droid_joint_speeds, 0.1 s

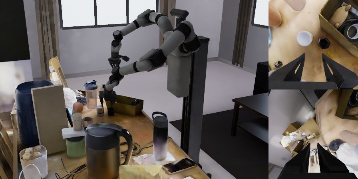R joints -64 92 -74 -104 -28 -40 -52, 306 -384 212, 0 1 -100, 66 75 1, 21. L joints -59 14 -78 -76 12 37 -43, 472 -31 85, 6 -24 -97, -99 10 -9, 52. Camera 913 1703 845, -32 -88 -34, -94 34 0

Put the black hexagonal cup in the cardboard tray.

[0.00, 0.00, 0.00, 0.00, 0.00, 0.00, 0.00, 0.77, -0.18, -0.21, -0.23, 0.00, -0.12, 0.02, -0.33, 0.42]
